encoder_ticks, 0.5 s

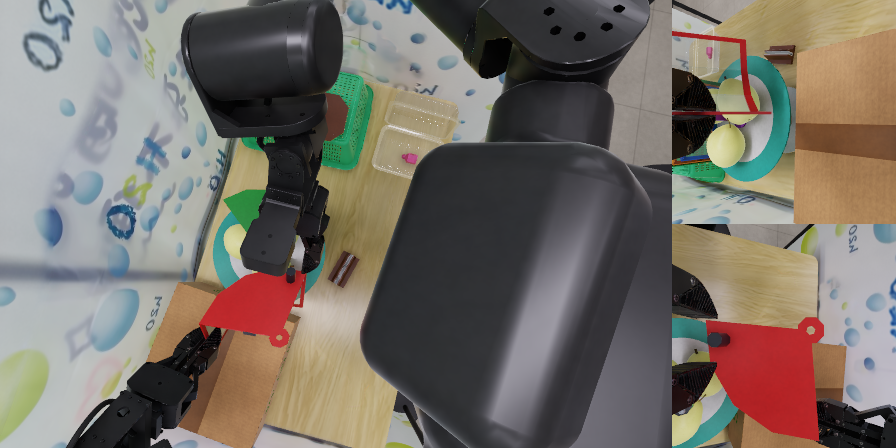R joints -77 -43 63 -140 -108 77 -18, 234 7 402, 1 51 -86, 100 1 1, 40. L joints -65 74 -73 -125 -146 -34 59, 343 164 335, -11 -56 -82, 99 -10 -7, 3. Camera 156 19 973, 4 -15 -99, -97 -25 0
1172,1555,2770,450,817,2926,1842,40,1303,2886,1220,622,390,1656,2721,3

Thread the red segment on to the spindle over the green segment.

1144,1544,2800,445,827,2902,1858,40,1302,2886,1223,624,390,1661,2726,0
